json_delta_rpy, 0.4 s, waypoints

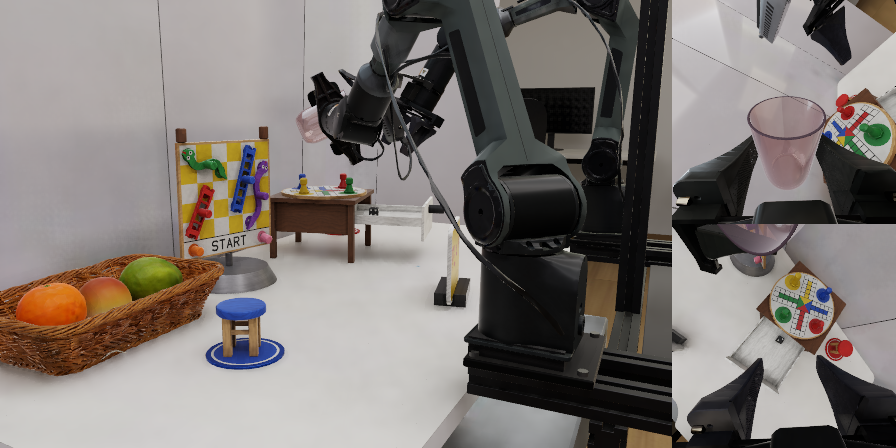R 367 -240 221, 43 25 -87, 79 -57 23, 68. L 439 -104 271, 65 -76 2, -31 -30 -90, 66. Camera -123 877 282, 48 -86 -18, -87 -49 0

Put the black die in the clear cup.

{"right": {"position": {"x": 16.4, "y": -10.0, "z": -34.0}, "rotation": {"roll": 2.7, "pitch": 7.2, "yaw": -19.9}, "grip": 0.54}, "left": {"position": {"x": 0.3, "y": -0.5, "z": 4.9}, "rotation": {"roll": -0.8, "pitch": -1.6, "yaw": 0.5}, "grip": 0.62}}
